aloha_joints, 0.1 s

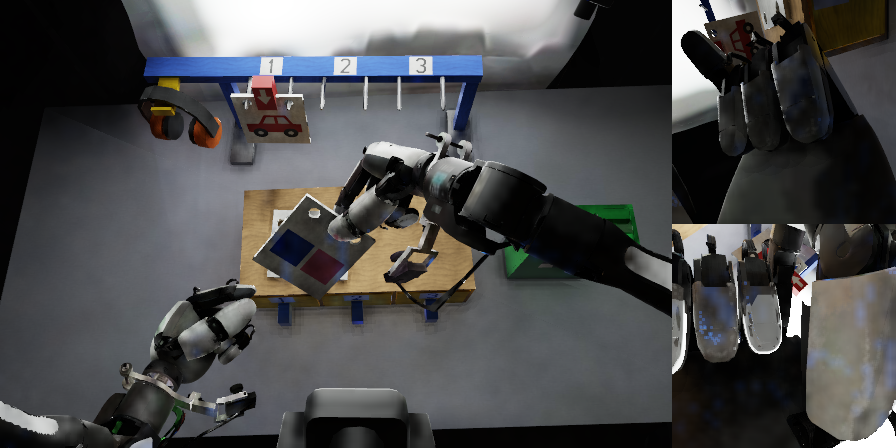R joints 0 -66 52 -25 -49 32, 378 38 240, -17 97 -17, -77 -2 64, 5, tips 40 89 65, 42 58 70, 26 76 4, 40 74 -8, 53 73 -26. L joints 84 -48 29 142 69 144, 301 157 190, 68 -49 54, 67 11 -74, 19, tips 37 -96 70, 36 -51 71, 20 -73 12, 33 -72 -2, 47 -71 -16. Camera 145 -4 862, 35 6 -93, -1 -100 -7
[1.469, -0.840, 0.499, 2.483, 1.212, 2.511, 0.21, 0.037, -0.096, 0.070, 0.036, -0.051, 0.071, 0.020, -0.073, 0.012, 0.033, -0.072, -0.002, 0.047, -0.071, -0.016, 0.007, -1.156, 0.900, -0.434, -0.860, 0.556, 0.05, 0.040, 0.089, 0.065, 0.042, 0.058, 0.070, 0.026, 0.076, 0.004, 0.040, 0.074, -0.008, 0.053, 0.073, -0.026]

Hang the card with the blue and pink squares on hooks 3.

[1.501, -0.877, 0.484, 2.386, 1.319, 2.431, 0.26, 0.037, -0.096, 0.069, 0.036, -0.051, 0.071, 0.020, -0.073, 0.012, 0.033, -0.072, -0.002, 0.047, -0.071, -0.016, 0.030, -1.177, 0.969, -0.493, -0.888, 0.452, 0.00, 0.040, 0.089, 0.065, 0.042, 0.058, 0.070, 0.026, 0.076, 0.004, 0.040, 0.074, -0.008, 0.053, 0.073, -0.026]
